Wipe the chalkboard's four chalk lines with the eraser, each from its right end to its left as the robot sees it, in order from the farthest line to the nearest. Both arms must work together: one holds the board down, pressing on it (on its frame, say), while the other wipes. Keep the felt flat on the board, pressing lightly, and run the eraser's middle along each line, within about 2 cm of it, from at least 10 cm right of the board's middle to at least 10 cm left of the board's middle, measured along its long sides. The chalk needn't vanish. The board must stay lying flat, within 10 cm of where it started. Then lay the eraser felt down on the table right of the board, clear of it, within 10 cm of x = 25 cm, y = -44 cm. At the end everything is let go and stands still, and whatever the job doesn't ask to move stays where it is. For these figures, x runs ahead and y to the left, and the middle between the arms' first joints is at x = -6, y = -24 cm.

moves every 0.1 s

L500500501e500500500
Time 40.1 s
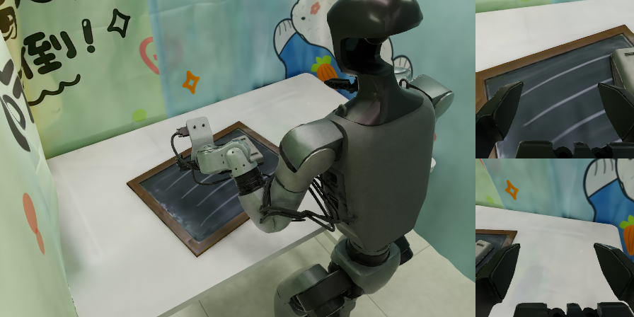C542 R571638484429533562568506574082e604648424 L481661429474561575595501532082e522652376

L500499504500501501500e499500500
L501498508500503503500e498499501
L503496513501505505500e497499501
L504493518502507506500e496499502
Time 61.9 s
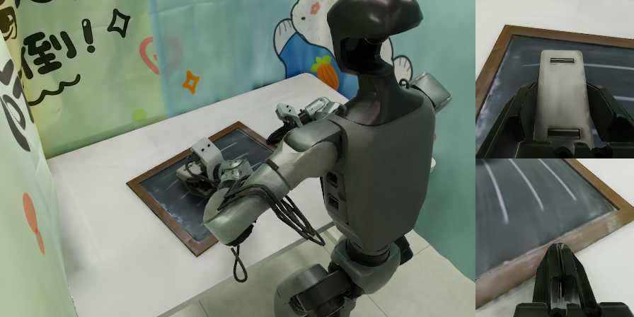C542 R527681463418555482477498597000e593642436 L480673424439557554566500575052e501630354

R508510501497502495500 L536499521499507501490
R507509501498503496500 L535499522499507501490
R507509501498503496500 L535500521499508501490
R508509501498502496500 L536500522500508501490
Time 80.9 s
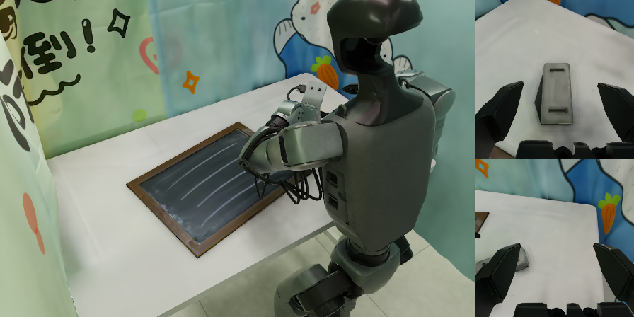C542 R587647491437543565573502569081e614646422 L562664472533558575591501459081e516638405

done
